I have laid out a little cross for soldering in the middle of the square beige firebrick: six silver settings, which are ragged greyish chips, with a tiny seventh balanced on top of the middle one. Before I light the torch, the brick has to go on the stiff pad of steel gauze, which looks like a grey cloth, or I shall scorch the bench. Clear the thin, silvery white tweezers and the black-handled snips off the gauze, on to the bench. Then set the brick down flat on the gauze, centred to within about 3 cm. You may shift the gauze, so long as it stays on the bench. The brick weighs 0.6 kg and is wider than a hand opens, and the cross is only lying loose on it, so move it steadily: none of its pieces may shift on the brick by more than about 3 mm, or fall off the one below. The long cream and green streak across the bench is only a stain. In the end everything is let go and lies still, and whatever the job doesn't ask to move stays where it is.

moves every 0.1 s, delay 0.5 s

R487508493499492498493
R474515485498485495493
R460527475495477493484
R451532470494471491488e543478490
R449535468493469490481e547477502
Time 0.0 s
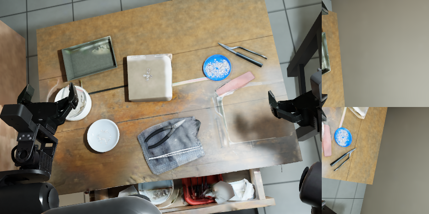C574 R543691311468557575592499539108e550686195 L401692318501525597600499499107e410689181

R450535467494469490487
R449534467494470490480
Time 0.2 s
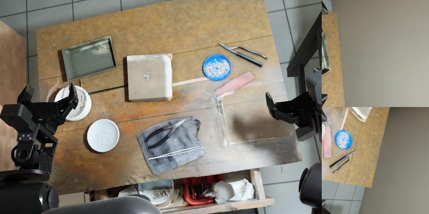C574 R540692310464558573589497546105e552685194 L401692318501525597600499499107e410689181

R449534467494470490486
R448531469495469491481
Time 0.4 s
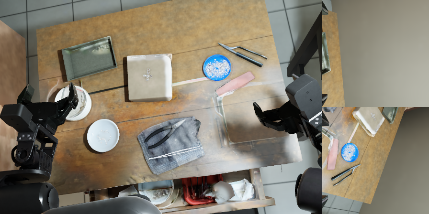C574 R531697305455562564579494561096e559682191 L401692318501525597600499499107e410689181

R449531470495469491487
R450530471496469491481
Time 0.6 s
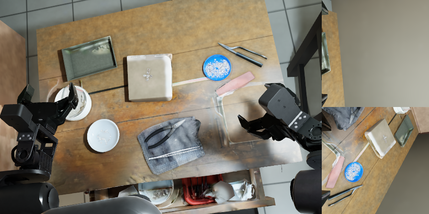C574 R520703299447568551563492577085e568677192 L401692318501525597600499499107e410689181

R450529472496469491487
R459524478497475492486
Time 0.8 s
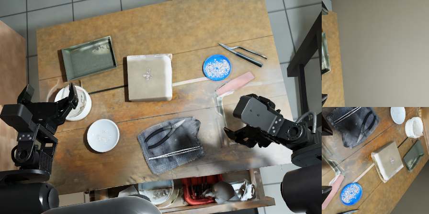C574 R513709294444573540550491586077e573675195 L401692318501525597600499499107e410689181

R466518484498480494491
R480509491499489497495
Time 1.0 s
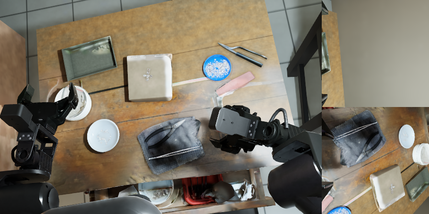C574 R499717286442579520524493597063e579674207 L401692318501525597600499499107e410689181

R493502499500497499500
hold
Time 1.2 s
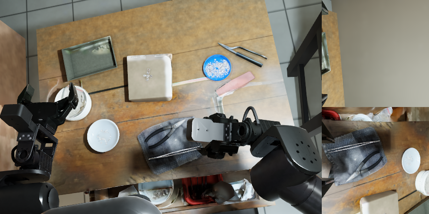C574 R489723280444583504502496600052e578674219 L401692318501525597600499499107e410689181

hold
hold
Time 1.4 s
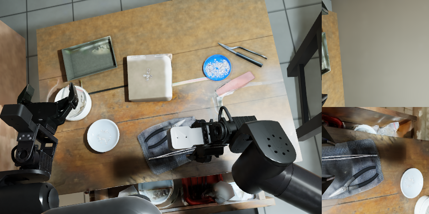C574 R482728276449586493485499599044e575676228 L401692318501525597600499499107e410689181

hold
R493508498
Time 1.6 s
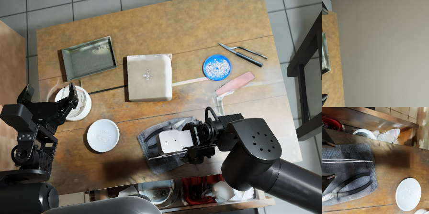C574 R478729275451587489479500598041e573677232 L401692318501525597600499499107e410689181

R487515496
R483521494500500500495
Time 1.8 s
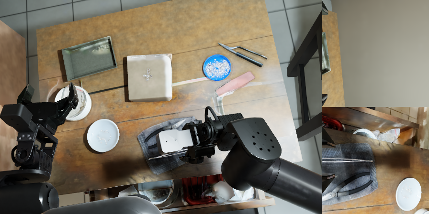C574 R478729275451587489479500598041e572677232 L401692318501525597600499499107e410689181

R482524495500500500495
R485521495500500500495
R489516496
R492512498500500501494
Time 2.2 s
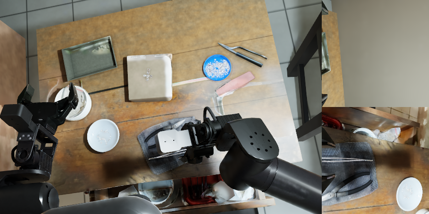C574 R477731275451587489479500598041e571678232 L401692318501525597600499499107e410689181

R494511498500500501495
R497506498499500500467
